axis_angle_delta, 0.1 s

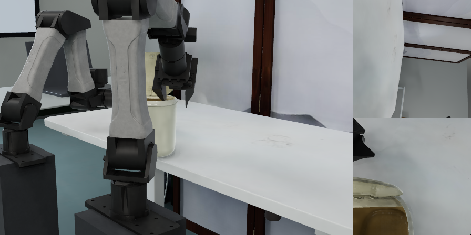R 311 -9 131, 53 49 -69, 66 -75 -3, 50. L 388 215 97, 60 -80 -1, 11 7 99, 68. Camera -436 -885 336, 64 74 -21, 76 -65 0

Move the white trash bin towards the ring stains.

right position: -0.5 -0.5 -1.4; rotation: -0.43 0.84 0.31 1.6; gripper: 5.1
left position: 0.0 0.0 0.0; rotation: -0.41 0.90 -0.17 0.1; gripper: 6.8
